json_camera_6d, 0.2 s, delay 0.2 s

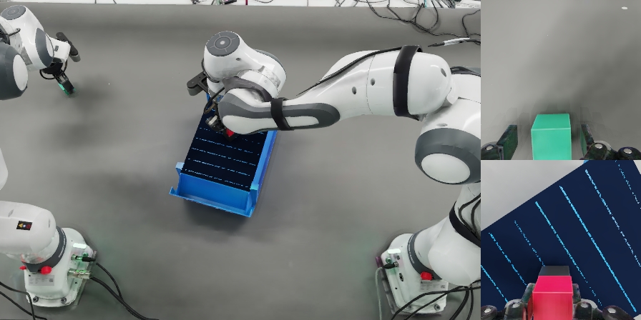R -31 -101 1095, 1 40 92, 74 -62 26, 35. L -628 -269 1373, 0 40 92, 65 69 -30, 63. Camera 1174, 0 -40 -92
{"right": {"position": [-0.031, -0.101, 1.095], "rotation": [-0.671, -0.677, 0.302, 0.741, -0.620, 0.257], "gripper": 0.035}, "left": {"position": [-0.628, -0.269, 1.373], "rotation": [0.758, -0.600, 0.257, 0.653, 0.694, -0.304], "gripper": 0.063}}

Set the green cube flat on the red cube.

{"right": {"position": [-0.031, -0.100, 1.098], "rotation": [-0.680, -0.670, 0.297, 0.733, -0.629, 0.260], "gripper": 0.075}, "left": {"position": [-0.628, -0.269, 1.373], "rotation": [0.758, -0.600, 0.258, 0.653, 0.694, -0.304], "gripper": 0.024}}
